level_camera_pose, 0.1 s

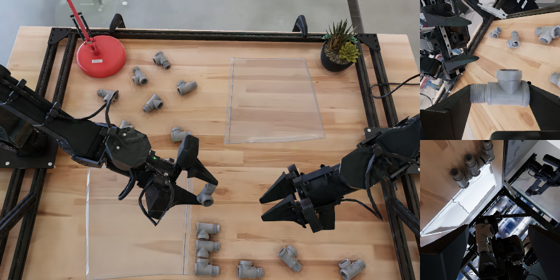R 119 602 115, -88 38 -28, -10 -74 -67, 58. L 0 616 150, 89 37 -27, -45 73 -51, 53. Camera 749, 1 92 39, 100 -1 0
R530651279412538472490426433058 L500654287589537473455573449053

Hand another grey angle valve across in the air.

R536654273434569471464436431059 L500658286569566470427561468012
